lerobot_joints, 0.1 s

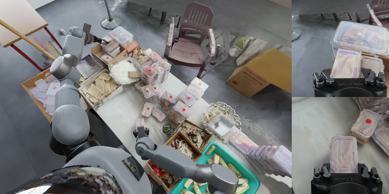R joints -9 78 -85 110 97 -23 58, 241 157 82, 27 42 -87, 84 -55 0, 65. L joints 23 -23 -1 -16 -39 27 41, 508 887 224, 65 22 -72, 32 -95 0, 76. Camera 131 -9 1067, 29 30 -91, 72 -69 0
{"right_j1.pos": -9.2, "right_j2.pos": 78.4, "right_j3.pos": -85.3, "right_j4.pos": 110.4, "right_j5.pos": 96.8, "right_j6.pos": -23.5, "right_j7.pos": 57.6, "right_grip.pos": 63, "left_j1.pos": 22.9, "left_j2.pos": -22.8, "left_j3.pos": -1.2, "left_j4.pos": -16.2, "left_j5.pos": -38.7, "left_j6.pos": 27.0, "left_j7.pos": 41.0, "left_grip.pos": 75}

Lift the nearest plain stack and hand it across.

{"right_j1.pos": -8.5, "right_j2.pos": 78.2, "right_j3.pos": -84.8, "right_j4.pos": 111.8, "right_j5.pos": 98.1, "right_j6.pos": -23.8, "right_j7.pos": 58.9, "right_grip.pos": 51, "left_j1.pos": 25.2, "left_j2.pos": -21.4, "left_j3.pos": -2.3, "left_j4.pos": -19.2, "left_j5.pos": -40.4, "left_j6.pos": 28.5, "left_j7.pos": 40.2, "left_grip.pos": 74}
